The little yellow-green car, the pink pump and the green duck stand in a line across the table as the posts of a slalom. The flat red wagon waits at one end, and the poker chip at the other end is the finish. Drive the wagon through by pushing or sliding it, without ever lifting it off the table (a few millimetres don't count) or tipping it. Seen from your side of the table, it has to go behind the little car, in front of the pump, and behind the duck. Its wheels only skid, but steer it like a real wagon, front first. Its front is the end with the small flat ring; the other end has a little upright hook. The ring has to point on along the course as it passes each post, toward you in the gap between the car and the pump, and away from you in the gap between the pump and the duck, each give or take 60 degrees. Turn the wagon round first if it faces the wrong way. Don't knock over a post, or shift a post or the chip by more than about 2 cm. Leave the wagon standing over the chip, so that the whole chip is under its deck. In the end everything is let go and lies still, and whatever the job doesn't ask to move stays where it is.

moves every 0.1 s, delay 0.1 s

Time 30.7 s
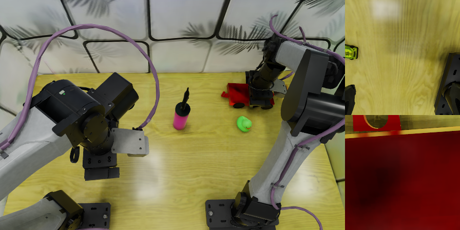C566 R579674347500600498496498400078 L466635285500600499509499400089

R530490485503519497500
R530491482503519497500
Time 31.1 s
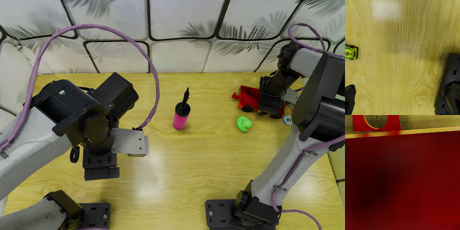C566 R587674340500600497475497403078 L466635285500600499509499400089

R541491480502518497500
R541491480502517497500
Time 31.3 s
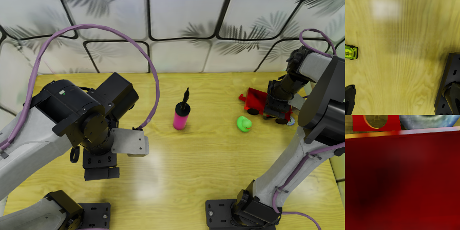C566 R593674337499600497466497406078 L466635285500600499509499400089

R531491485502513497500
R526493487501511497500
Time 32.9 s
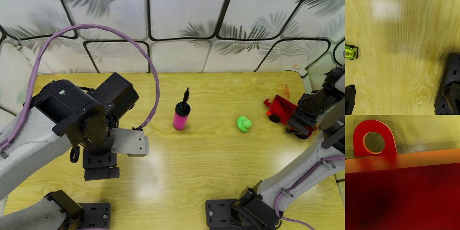C566 R613674325499600498440497420089 L466635285500600499509499400089

R501497502
R502497502
R502497502
R502497502
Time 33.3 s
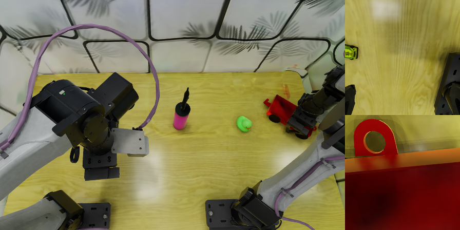C566 R613674325499600498440498420089 L466635285500600499509499400089

R501499500
hold
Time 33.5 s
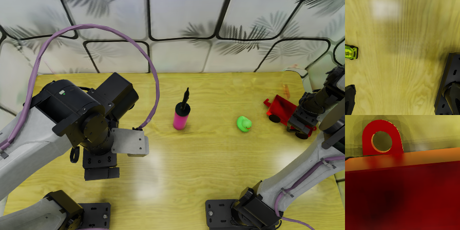C566 R613673326499600499440498420089 L466635285500600499509499400089

hold
hold
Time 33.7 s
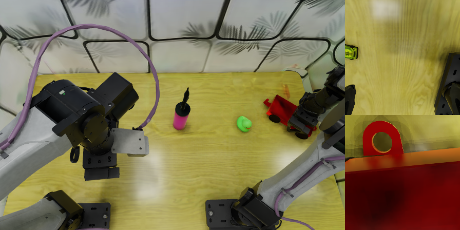C566 R613673326499600499440498420089 L466635285500600499509499400089

R500481500502499498500
R501461501504500497500
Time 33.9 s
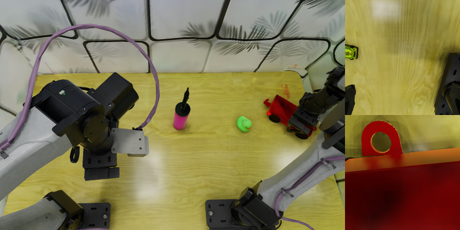C566 R613673326498600498440498420089 L466635285500600499509499400089

R500448501504500496500
R501438502505500496500
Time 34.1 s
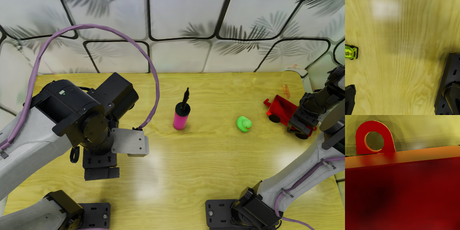C566 R613671325498600498440497420089 L466635285500600499509499400089

R501441501502500498500
R498450498498499502500
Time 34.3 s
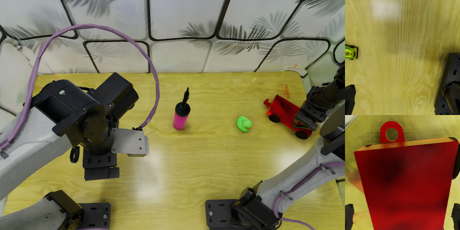C566 R614662326500600501440501420089 L466635285500600499509499400089

R496448496496499503500
R494443493496500503500
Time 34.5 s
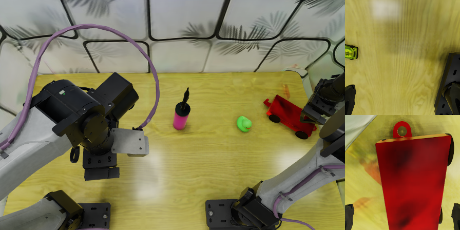C566 R615653328501600502440502420089 L466635285500600499509499400089

R493460491496500502500
R491479489496500503500
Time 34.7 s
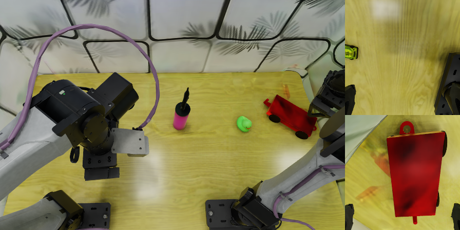C566 R616644329501600502440502420089 L466635285500600499509499400089

R491495489496500503500
R494497493
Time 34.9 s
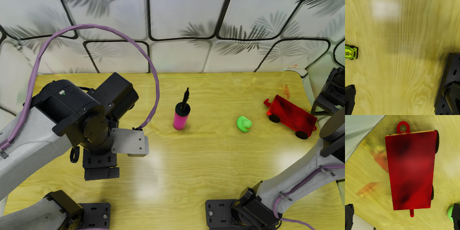C566 R615642327499600500440499420089 L466635285500600499509499400089

R497497496
R498497498
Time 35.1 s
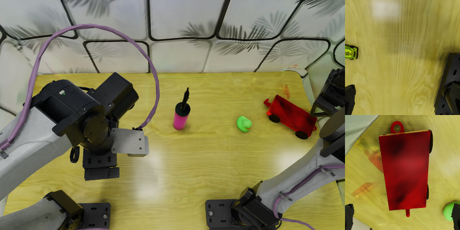C566 R614642327498600498440497420089 L466635285500600499509499400089

R499497498
R499497499
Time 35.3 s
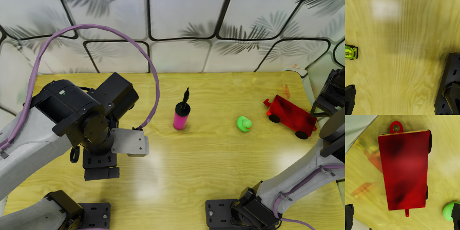C566 R614642326498600498440497420089 L466635285500600499509499400089

R499497499
R499497499
R499497499
R500497500
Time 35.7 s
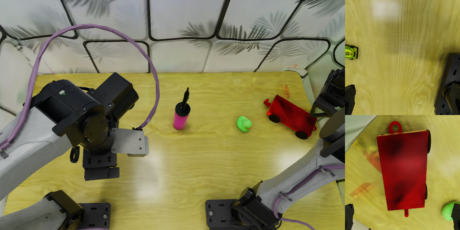C566 R613642326498600498440497420089 L466635285500600499509499400089

R500498500
R500499501
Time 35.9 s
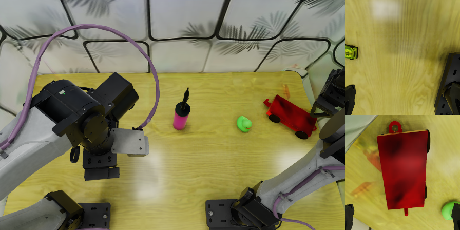C566 R613641326498600498440498420089 L466635285500600499509499400089

hold
hold
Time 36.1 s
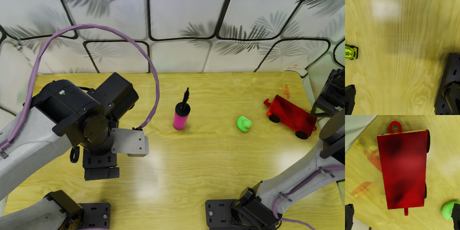C566 R613641326498600499440498420089 L466635285500600499509499400089

hold
hold
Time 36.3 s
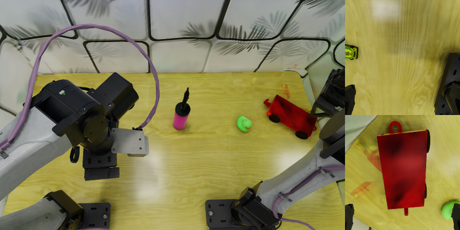C566 R613641326498600499440498420089 L466635285500600499509499400089

hold
hold
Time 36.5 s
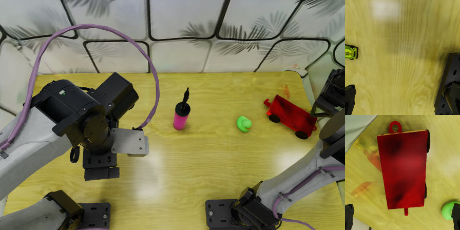C566 R613641326498600499440498420089 L466635285500600499509499400089

hold
hold
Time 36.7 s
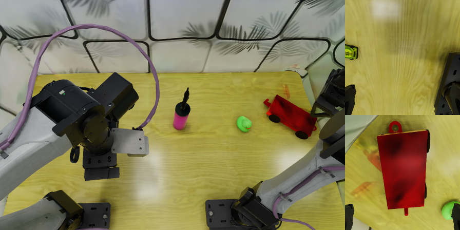C566 R613641326498600499440498420089 L466635285500600499509499400089

hold
hold
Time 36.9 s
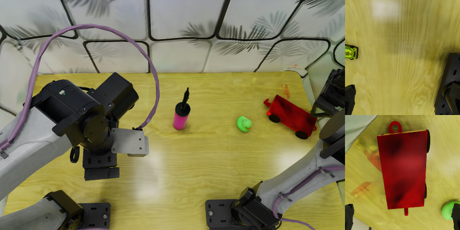C566 R613641326498600499440498420089 L466635285500600499509499400089

hold
hold
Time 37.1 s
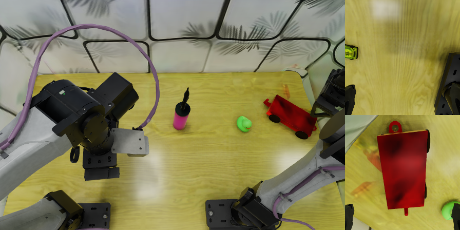C566 R613641326498600499440498420089 L466635285500600499509499400089

done
